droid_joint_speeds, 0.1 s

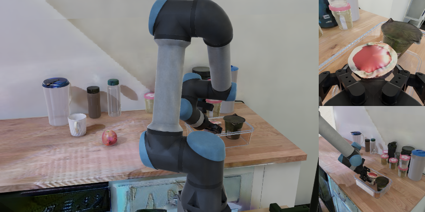R joints -209 -74 125 -13 107 193, 456 -183 51, 51 -62 -59, -77 -64 1, 85. Camera -929 338 710, 92 -19 -35, -20 -98 0

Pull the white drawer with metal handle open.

[0.06, -0.14, 0.07, 0.08, 0.05, 0.04, 0.00]
